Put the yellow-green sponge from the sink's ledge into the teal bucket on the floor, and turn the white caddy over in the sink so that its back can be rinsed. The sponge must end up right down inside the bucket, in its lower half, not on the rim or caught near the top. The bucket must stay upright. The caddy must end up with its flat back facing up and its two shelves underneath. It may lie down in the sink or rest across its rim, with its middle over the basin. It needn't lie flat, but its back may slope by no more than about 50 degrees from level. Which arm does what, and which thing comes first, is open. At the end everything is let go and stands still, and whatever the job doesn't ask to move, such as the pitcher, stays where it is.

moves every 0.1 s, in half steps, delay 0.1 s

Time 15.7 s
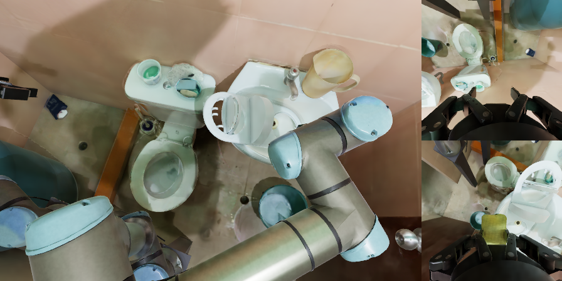C573 R563669287500600504483496598052 L370643334516589542407499537088

R529602385
R525622401496500501490
R514650435
R510658457
R501668481
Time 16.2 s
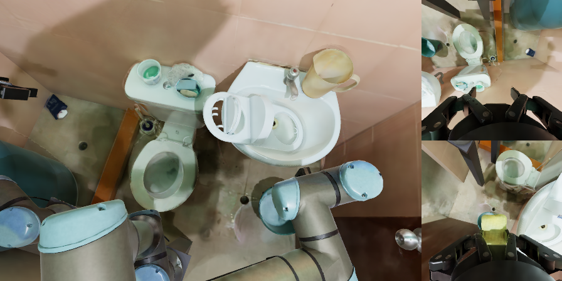C573 R568691265499600501483499599052 L370643334516589542407499537088

R500668487
R498670494
R499670496
R499670496
R498670494
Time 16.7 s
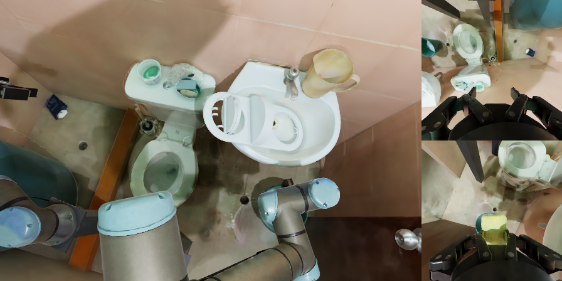C573 R569729262499600501483499599052 L370643334516589542407499537088

R498670494
R496668495
R498668494
R498670494
R513668494
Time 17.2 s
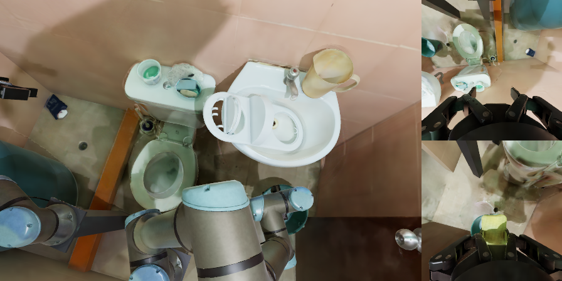C573 R568772261499600501483499599052 L370643334516589542407499537088

R526666495
R548652494
R558642493
R579626493
R588620493
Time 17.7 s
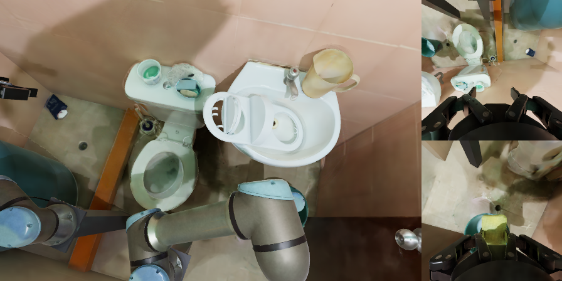C573 R577807260499600501483499599052 L370643334516589542407499537088

R594608493
R594602493
R581584493
R567570495
R543546496
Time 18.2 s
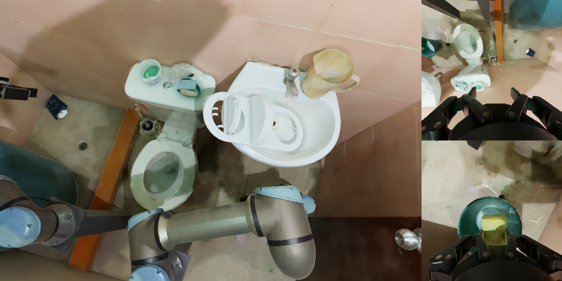C573 R597830259499600501483499599052 L370643334516589542407499537088

R530532497
R512514497
R506506498
hold
hold
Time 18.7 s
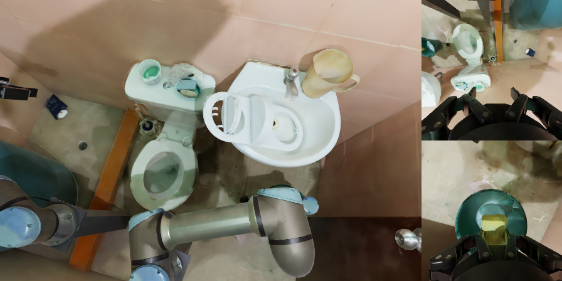C573 R602835259499600501483499599052 L370643334516589542407499537088

R503510497
R507520496
R510546493
R515564494
R511592495
R505604496
R499614498
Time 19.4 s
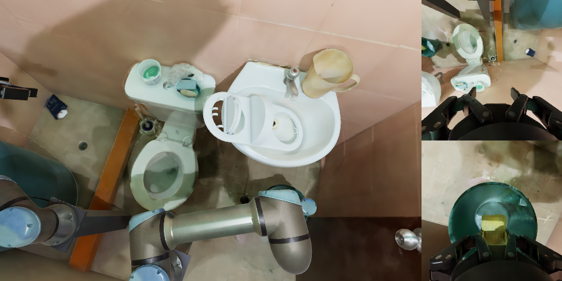C573 R604849258499600500483499599052 L370643334516589542407499537088

R498614499
R499614498
R498614499
R499600498
R498590499
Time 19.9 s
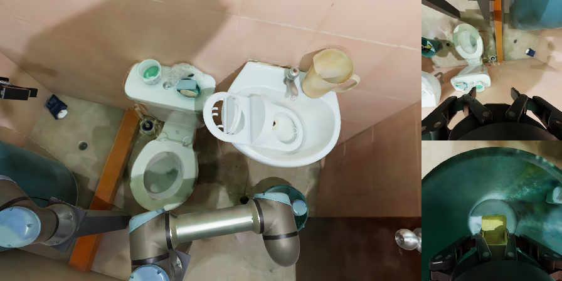C573 R604874258499600501483499599052 L370643334516589542407499537088

R499576498
R499572498
R499568498
R500568500498500501490
R502566499
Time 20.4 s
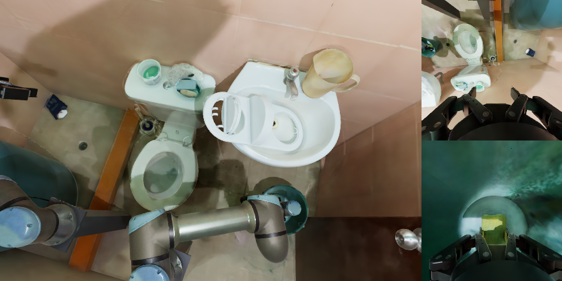C573 R604890258499600501483499599052 L370643334516589542407499537088

R500566500
R498550501
R498536501
R500516500500500500524
R500510500500500500524
